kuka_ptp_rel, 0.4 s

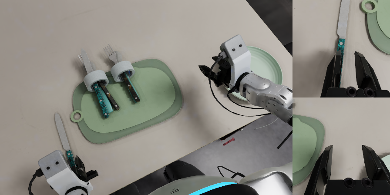R joints 3 -81 11 -18 83 17 -8, 322 -246 104, 85 17 -50, 19 -98 -1, 44. L joints 15 81 -30 -49 -82 2 54, 225 192 41, 75 4 -66, 7 -100 2, 19. Camera 86 39 675, 34 -14 -93, -38 -92 0

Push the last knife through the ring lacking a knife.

L: PTP_REL {A1 2.76, A2 2.43, A3 0.63, A4 3.00, A5 1.26, A6 -1.92, A7 -5.70}
L: GRIP(38.2)
